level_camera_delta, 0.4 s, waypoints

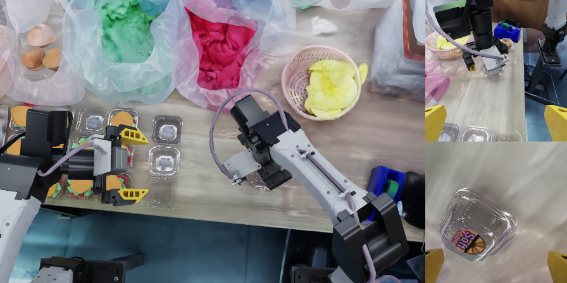R 123 883 178, 6 100 -3, -50 6 87, 93. L -136 696 131, 93 38 4, 5 -1 -100, 90. Camera 953, 0 97 25, 100 0 0

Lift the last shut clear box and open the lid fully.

R492485501502498506501 L500500500500500500501
